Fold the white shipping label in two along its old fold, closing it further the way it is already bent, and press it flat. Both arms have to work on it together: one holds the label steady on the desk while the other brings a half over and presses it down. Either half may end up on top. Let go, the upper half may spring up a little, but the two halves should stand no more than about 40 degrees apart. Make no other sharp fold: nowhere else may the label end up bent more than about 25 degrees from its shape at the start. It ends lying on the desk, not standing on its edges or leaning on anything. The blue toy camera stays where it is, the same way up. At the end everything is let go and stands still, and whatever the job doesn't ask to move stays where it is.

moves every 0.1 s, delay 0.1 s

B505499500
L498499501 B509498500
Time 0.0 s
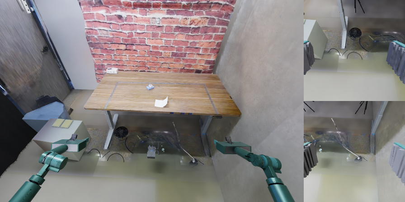C541 R617698373502568573600498499080e618645248 L380696375498568573600502500080e380645249 E500541

L498499501 B514497500
B517496500
B519495500
B519495500
B519495500
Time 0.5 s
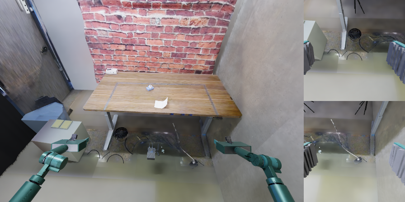C541 R617698373502568573600498499080e618645248 L380696375498568573600502500080e380645249 E500541

B519495500
B519495500
B519495500
B518495500
B518495500
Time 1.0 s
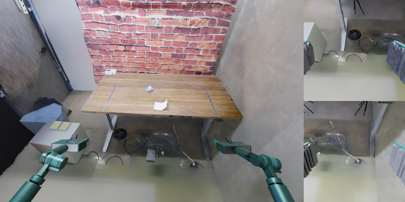C541 R617698373502568573600498499080e618645248 L380696375498568573600502500080e380645249 E500541

B518495500
B519495500
B519495500
B519495500
B519495500
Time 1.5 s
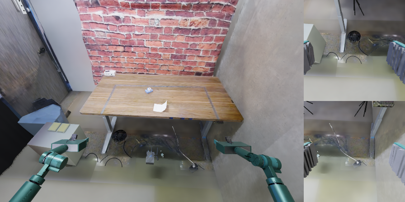C541 R617698373502568573600498499080e618645248 L380696375498568573600502500080e380645249 E500541

B518495500
B518495500
B518495500
B519495500
B519495500
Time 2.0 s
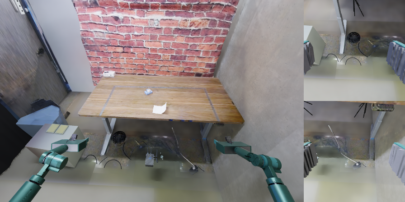C541 R617698373502568573600498499080e618645248 L380696375498568573600502500080e380645249 E500541

B519495500
B519495500
B519495500
B519495500
B518495500
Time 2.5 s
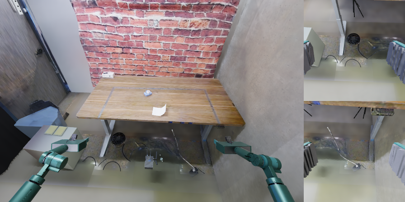C541 R617698373502568573600498499080e618645248 L380696375498568573600502500080e380645249 E500541

B518495500
B518495500
B519495500
B519495500
B519495500
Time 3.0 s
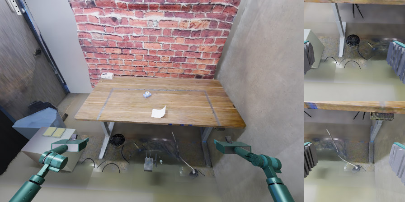C541 R617698373502568573600498499080e618645248 L380696375498568573600502500080e380645249 E500541

B519495500
B519495500
B519495500
B518495500
B518495500
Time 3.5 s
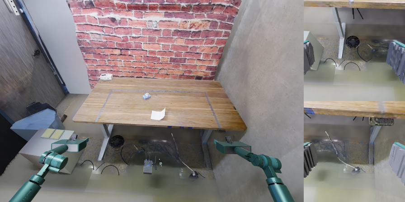C541 R617698373502568573600498499080e618645248 L380696375498568573600502500080e380645249 E500541

B518495500
B519495500
B519495500
B519495500
B519495500
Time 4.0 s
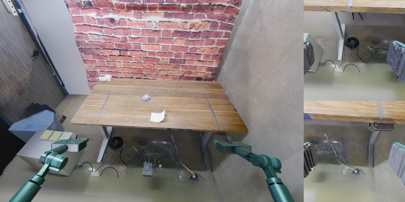C541 R617698373502568573600498499080e618645248 L380696375498568573600502500080e380645249 E500541

B519495500
B518495500
B518495500
B518495500
B519495500
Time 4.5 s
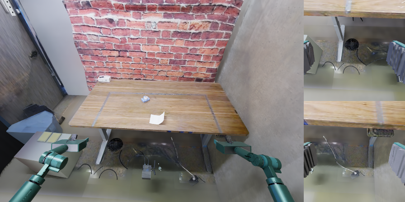C541 R617698373502568573600498499080e618645248 L380696375498568573600502500080e380645249 E500541

B519495500
B519495500
B519495500
B519495500
B519495500
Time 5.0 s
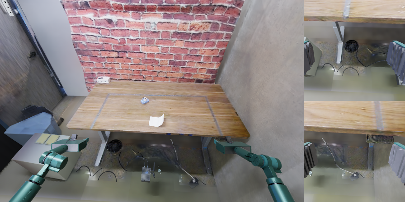C541 R617698373502568573600498499080e618645248 L380696375498568573600502500080e380645249 E500541

B518495500
B518495500
B518495500
B519495500
B519495500
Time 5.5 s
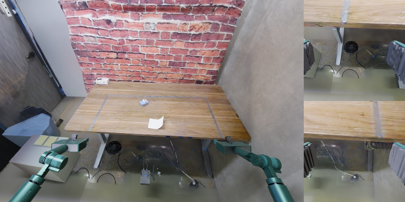C541 R617698373502568573600498499080e618645248 L380696375498568573600502500080e380645249 E500541

B519495500
B519495500
B518495500
B518495500
B518495500
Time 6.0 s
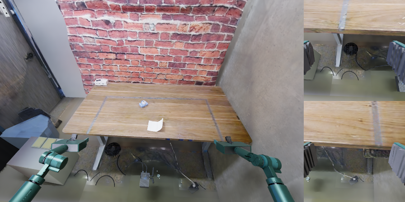C541 R617698373502568573600498499080e618645248 L380696375498568573600502500080e380645249 E500541

B519495500
B519495500
B519495500
B519495500
B519495500
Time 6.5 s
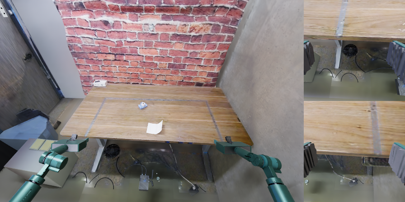C541 R617698373502568573600498499080e618645248 L380696375498568573600502500080e380645249 E500541

B519495500
B519495500
B518495500
B518495500
B518495500
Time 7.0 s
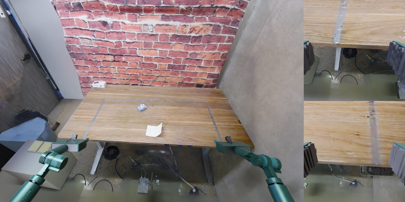C541 R617698373502568573600498499080e618645248 L380696375498568573600502500080e380645249 E500541

B519495500
B519495500
B519495500
B519495500
B518495500
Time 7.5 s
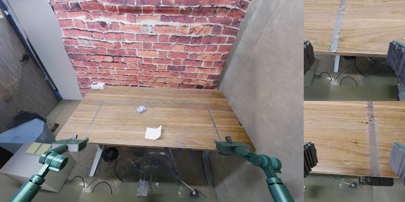C541 R617698373502568573600498499080e618645248 L380696375498568573600502500080e380645249 E500541

B519495500
B519495500
B519495500
B519495500
B518495500
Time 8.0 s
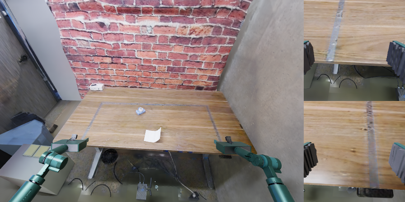C541 R617698373502568573600498499080e618645248 L380696375498568573600502500080e380645249 E500541

B518495500
B518495500
B519495500
B519495500
B519495500
